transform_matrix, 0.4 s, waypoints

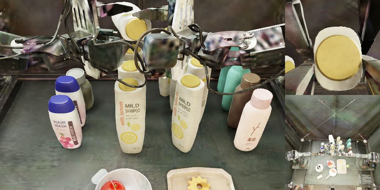R 184 6 322, 60 79 -13, 22 0 98, 38. L 205 24 319, 65 -76 -9, 21 6 98, 51. Camera -303 -12 577, 75 2 -66, 1 -100 -1
right matrix: -0.772 0.218 0.597 0.184 0.611 -0.005 0.791 0.006 0.175 0.976 -0.129 0.322; gripper: 0.038
left matrix: 0.733 0.208 0.648 0.205 0.651 0.059 -0.756 0.024 -0.196 0.976 -0.092 0.319; gripper: 0.051

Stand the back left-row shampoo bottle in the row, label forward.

right matrix: -0.772 0.217 0.597 0.184 0.611 -0.004 0.791 0.006 0.174 0.976 -0.129 0.322; gripper: 0.000
left matrix: 0.727 0.213 0.652 0.210 0.657 0.058 -0.752 0.022 -0.199 0.975 -0.098 0.316; gripper: 0.052
